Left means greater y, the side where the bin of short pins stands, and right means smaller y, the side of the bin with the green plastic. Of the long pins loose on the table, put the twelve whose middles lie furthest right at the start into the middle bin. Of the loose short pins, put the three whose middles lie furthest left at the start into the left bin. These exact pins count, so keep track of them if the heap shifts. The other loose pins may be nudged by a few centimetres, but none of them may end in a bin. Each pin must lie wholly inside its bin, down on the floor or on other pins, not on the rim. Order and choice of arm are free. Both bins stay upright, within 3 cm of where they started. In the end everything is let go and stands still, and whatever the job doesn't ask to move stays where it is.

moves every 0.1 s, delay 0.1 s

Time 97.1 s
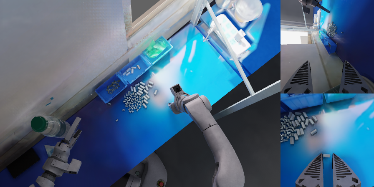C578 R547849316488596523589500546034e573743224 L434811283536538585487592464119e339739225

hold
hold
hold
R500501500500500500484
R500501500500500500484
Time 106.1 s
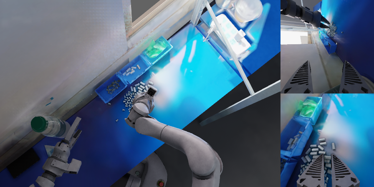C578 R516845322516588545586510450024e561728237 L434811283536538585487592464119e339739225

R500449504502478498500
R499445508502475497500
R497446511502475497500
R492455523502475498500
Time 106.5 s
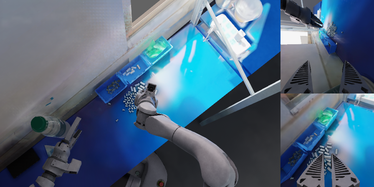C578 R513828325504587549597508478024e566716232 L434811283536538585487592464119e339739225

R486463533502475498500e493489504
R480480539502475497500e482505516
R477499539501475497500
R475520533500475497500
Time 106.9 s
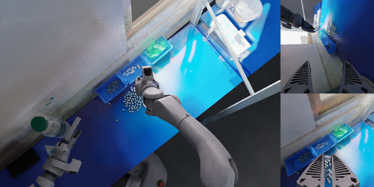C578 R507815342488585551599505516024e562712234 L434811283536538585487592464119e339739225

R475530529500475498500
R479544519500475498500
R483552513500477498500
R484549509500485500500e476545510
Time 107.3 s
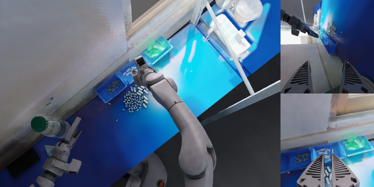C578 R499827354474585545586500550024e550722243 L434811283536538585487592464119e339739225

R485542507500492500500e479543506
R489533502499496501500
R490522501
R494511501
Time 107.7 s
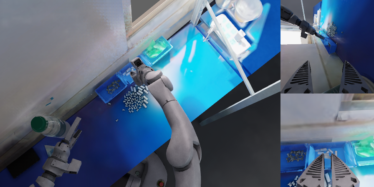C578 R495841358469585542580499560024e543736246 L434811283536538585487592464119e339739225

R496505499
R497502500
R497501500
R497501499
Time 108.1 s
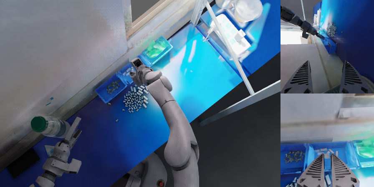C578 R494843358469585542580500560024e541738246 L434811283536538585487592464119e339739225

R497501499
hold
hold
hold
R501497500500499500514
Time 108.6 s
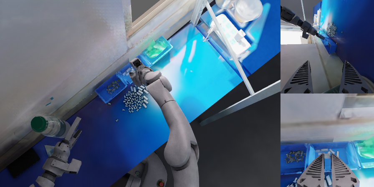C578 R493843358469585542580500560024e542737246 L434811283536538585487592464119e339739225

R501493499500499500508
R504477496499500499500
R507462494
R515455483497502497500
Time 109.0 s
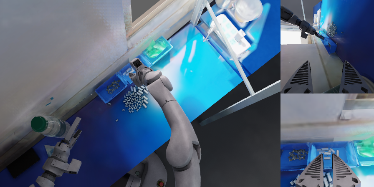C578 R494839356469586541579500561033e544734245 L434811283536538585487592464119e339739225

R524455472494502495500
R530471463493502495500
R533487457493502495500e529483484
R533508454492502494500e527498485
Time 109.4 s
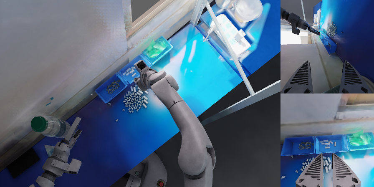C578 R504827340476591533580500559032e552721242 L434811283536538585487592464119e339739225

R535522456492503494500
R523532466493502495500
R513536477494502497500
R504529486495501498500
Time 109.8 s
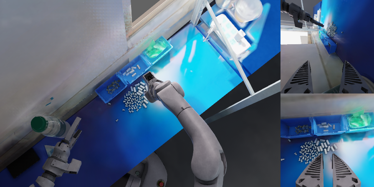C578 R515836329483595526582499557032e558722238 L434811283536538585487592464119e339739225

R500520493496501499500
R498510497
R499504497e499507501
R500501497
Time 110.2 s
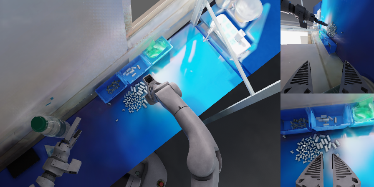C578 R515843326485596523583500556032e556726240 L434811283536538585487592464119e339739225

R502501497
R502500498
hold
hold
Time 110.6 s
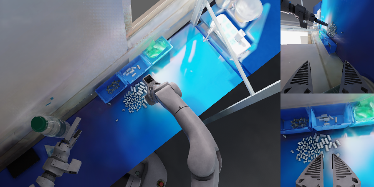C578 R515843326485596522583500556032e556727240 L434811283536538585487592464119e339739225

hold
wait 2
R496507507500499499490
R491515513500498499490
R490515507
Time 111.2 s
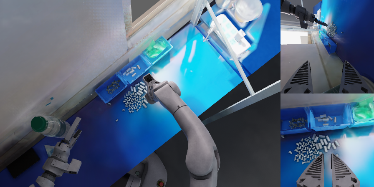C578 R515844328486596523582499557024e555728241 L434811283536538585487592464119e339739225

R494510502
R497507501
R498507501
R498507500
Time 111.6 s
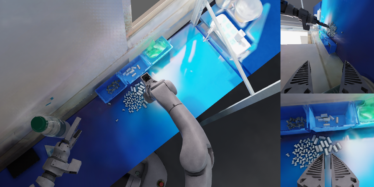C578 R514848329486597522582499558022e551731242 L434811283536538585487592464119e339739225

R498506500
R498505501
R499504501
R498503500
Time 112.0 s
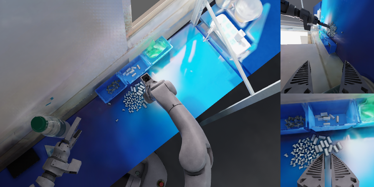C578 R514849329486597522582499557022e551732242 L434811283536538585487592464119e339739225

R498502500
R499502501
R499502501
R498502500
R498501500
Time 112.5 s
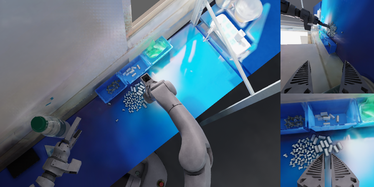C578 R513850329486596522582499558022e551732242 L434811283536538585487592464119e339739225

hold
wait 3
R500500500500500500484
R500500500500500500484
hold
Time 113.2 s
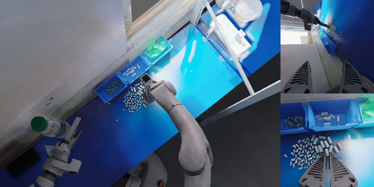C578 R513850329485596522582499558010e551732242 L434811283536538585487592464119e339739225

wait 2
R500488501501500501490
R499476502
R496456511504500503490
R494444517507499504490
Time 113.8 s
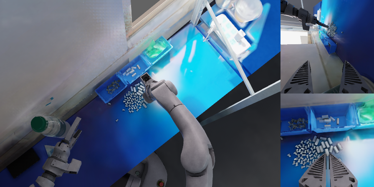C578 R511842330483596524581500558010e553728242 L434811283536538585487592464119e339739225

R490446528508499505490
R485451537508499506490e495493503
R480469546508499505490e482509510
R479492545506499504490
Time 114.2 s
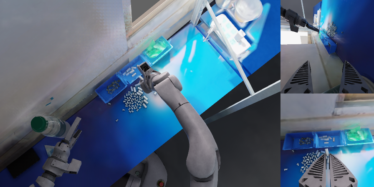C578 R506824343476591534580499559005e553724242 L434811283536538585487592464119e339739225

R477521537506499505506
R478540530507499505506
R486547516504499503506
R500500500500500500506
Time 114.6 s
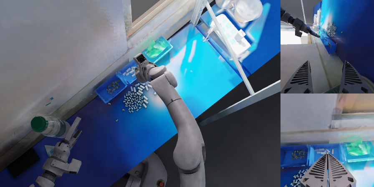C578 R498834359470586542580498560000e545734245 L434811283536538585487592464119e339739225

R500500500500500500505
R501502507502500500505
R500507501500500500505
R500501500500500500505
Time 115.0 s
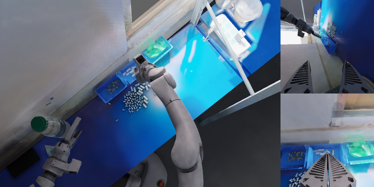C578 R498834359470586542580499560001e544737245 L434811283536538585487592464119e339739225

R501500500500500500505
R501500500500500500505
R501500500500500500505
R501500500500500500505
R501500500500500500505
R500500500500500500505
R500500500500500500505
R499500500500500500505
R503493497499505500536
R506486493497511499536
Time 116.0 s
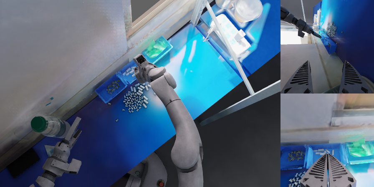C578 R498834359471586543581499558018e545736245 L434811283536538585487592464119e339739225

R516486483495520499519
R523489477494525499500
R530499471493527498500
R529508469492527498500
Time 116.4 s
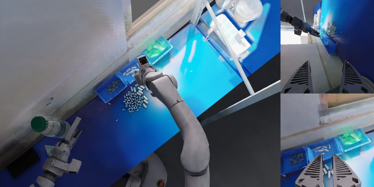C578 R507829351487589544596501528036e549736243 L434811283536538585487592464119e339739225

R525517470492528499500e512523491
R522521476494528499500e508523492
R514529479493524500500
R508526487494520500500
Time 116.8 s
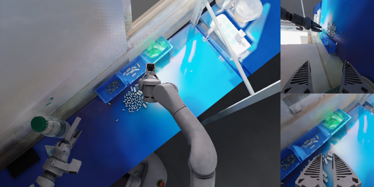C578 R517835340502593538600500493036e553742240 L434811283536538585487592464119e339739225

R502520494496514500500
R499515496498509500500e493496504
R498508497499504500500e498491503
R498493505
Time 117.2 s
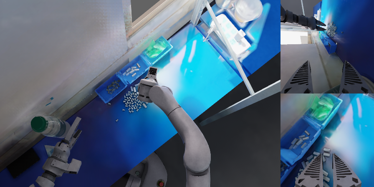C578 R519844336509594532597499475036e550745241 L434811283536538585487592464119e339739225

R498495502
R498498500
R498498500
hold
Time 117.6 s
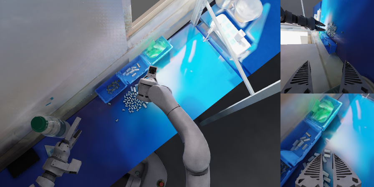C578 R519843337509594532597499475036e550743241 L434811283536538585487592464119e339739225

hold
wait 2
R502503507
R504505512500499500500
R504506509
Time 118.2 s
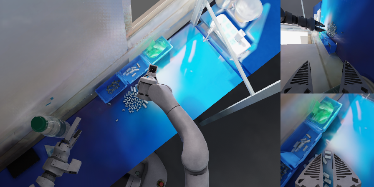C578 R519842339509594533597500475036e549743242 L434811283536538585487592464119e339739225

R502509504e492494504
R501512501e494494504
R499500506
R500502504
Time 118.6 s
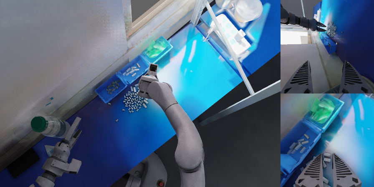C578 R520846341509594532597499476036e546742243 L434811283536538585487592464119e339739225

R501505502
R501507500
R501508499e497497502
R501508499e497496502
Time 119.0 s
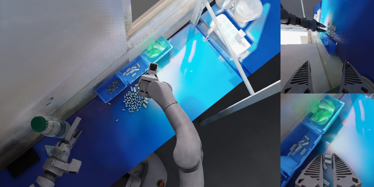C578 R520848341509594532597499476036e545742244 L434811283536538585487592464119e339739225

R499501504
R500501502
hold
hold
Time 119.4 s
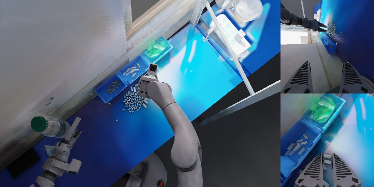C578 R520849342509594532597499476036e544742244 L434811283536538585487592464119e339739225

hold
R500501500500500500482
R500501500500500500482
R500501500500500500492
R500501500500500500494
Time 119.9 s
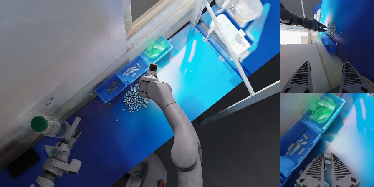C578 R520849342509594533597499476024e544742244 L434811283536538585487592464119e339739225

R500501499500500500494
R500501499499500500494
R500487500500496500504
R497474499501492501500
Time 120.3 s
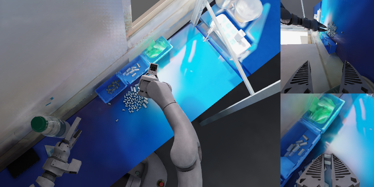C578 R519848341508594532597500478024e545739244 L434811283536538585487592464119e339739225

R496453504503484500500
R493441506504477500500
R484439509505474501500
R477443511505473500500
